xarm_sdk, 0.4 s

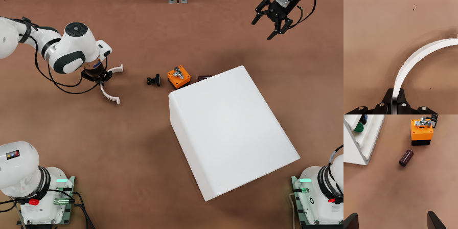R 576 -322 207, -32 48 -82, 84 55 0, 89. L 452 359 32, 1 4 -100, 2 -100 -4, 8. Camera -112 18 1019, 38 2 -93, 0 -100 -2
right.set_servo_cartesian([576.0, -322.4, 207.0, 180.0, -35.0, 123.3])
right.set_gripper_position(846)
left.set_servo_cartesian([451.6, 358.5, 32.0, -177.8, -0.3, 1.0])
left.set_gripper_position(80)

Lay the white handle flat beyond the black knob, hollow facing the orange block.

right.set_servo_cartesian([576.0, -322.4, 207.0, 180.0, -35.0, 123.4])
right.set_gripper_position(850)
left.set_servo_cartesian([463.0, 347.2, 25.0, -179.9, -0.1, 1.0])
left.set_gripper_position(0)
